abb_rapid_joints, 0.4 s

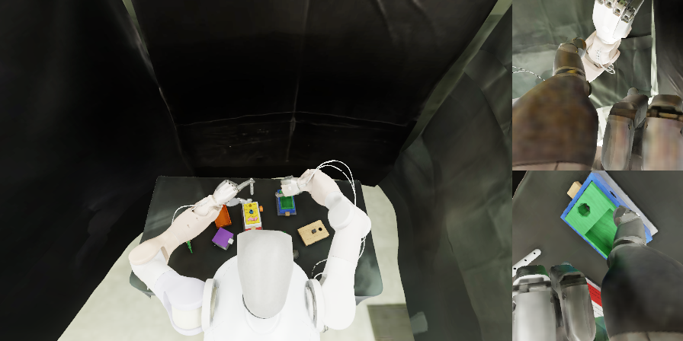R joints 106 -21 -57 55 -127 -48 26, 583 -147 116, 50 4 -86, 3 -100 -3, 83, tips -60 -50 200, -57 -150 200, -22 -78 97, -3 -80 91, 16 -85 80. L joints 59 -48 17 88 -99 -41 25, 499 45 269, 35 -85 -38, 56 -14 82, 81, tips -56 52 198, -55 148 198, -25 78 97, -3 80 93, 15 86 83. Camera -113 10 1352, 56 0 -83, 0 -100 -1
T_ROB_R: MoveAbsJ [105.6,-21.3,-57.2,54.8,-127.1,-48.1,26.1], vmax, fine, tool0;
T_ROB_R: g_MoveTo 83.3;
T_ROB_R: Set_thumb [-60.0,-49.7,200.5];
T_ROB_R: Set_index [-57.3,-149.5,199.8];
T_ROB_R: Set_middle [-21.8,-78.3,97.4];
T_ROB_R: Set_ring [-2.6,-79.8,90.8];
T_ROB_R: Set_little [15.7,-85.5,80.3];
T_ROB_L: MoveAbsJ [59.4,-47.9,16.8,87.8,-99.4,-41.3,25.2], vmax, fine, tool0;
T_ROB_L: g_MoveTo 80.9;
T_ROB_L: Set_thumb [-56.3,52.2,198.0];
T_ROB_L: Set_index [-55.0,147.6,198.1];
T_ROB_L: Set_middle [-24.7,78.4,97.3];
T_ROB_L: Set_ring [-2.9,80.1,93.4];
T_ROB_L: Set_little [15.0,85.5,82.9];

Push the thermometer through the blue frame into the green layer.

T_ROB_R: MoveAbsJ [99.6,-29.3,-44.4,69.7,-117.4,-34.6,10.3], vmax, fine, tool0;
T_ROB_R: g_MoveTo 85.3;
T_ROB_R: Set_thumb [-59.7,-50.2,200.6];
T_ROB_R: Set_index [-57.0,-148.9,199.9];
T_ROB_L: g_MoveTo 83.4;
T_ROB_L: Set_thumb [-56.1,52.6,198.1];
T_ROB_L: Set_index [-54.7,146.9,198.2];
